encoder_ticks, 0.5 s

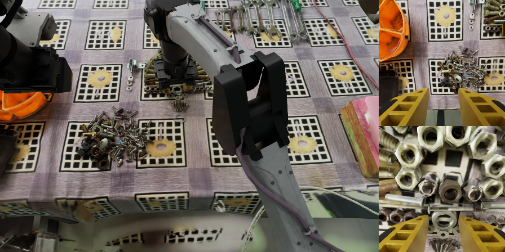R joints 26 153 143 -79 2 18, 463 -8 13, 4 -1 -100, 14 -99 1, 35. L joints -3 88 85 -68 0 -3, 337 215 193, 32 0 -95, 0 -100 0, 34. Camera 59 -16 546, 47 -4 -88, -3 -100 3
2346,3785,3677,1152,2067,2256,35,2016,3052,3012,1274,2043,2017,34

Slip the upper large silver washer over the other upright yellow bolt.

2346,3686,3666,1156,2069,2256,24,2016,3052,3012,1274,2043,2017,35
